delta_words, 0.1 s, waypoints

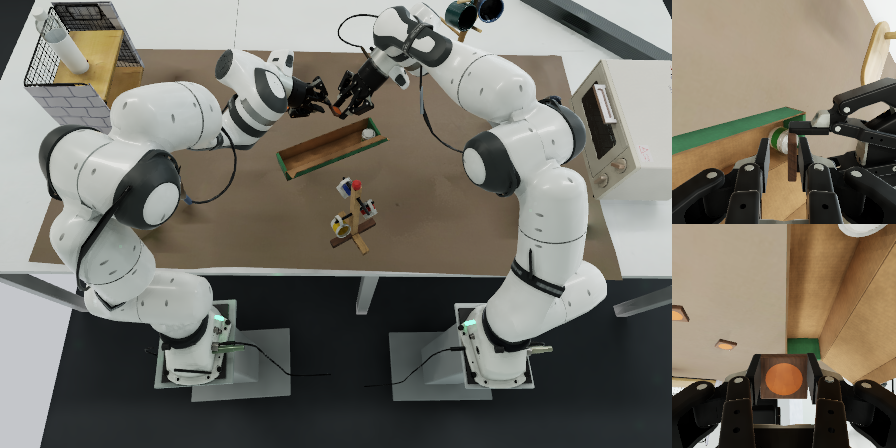R 12 950 776, -64 71 -30, 42 -1 -91, 39. L -34 927 774, 61 74 29, 67 -68 30, 26. Camera 1079, 0 92 40, 100 0 0

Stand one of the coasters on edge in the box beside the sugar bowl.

R right 1 near 1 tipaway 1 ccw 1 close 39 L right 15 down 11 away 10 tipnear 1 tipleft 2 close 1
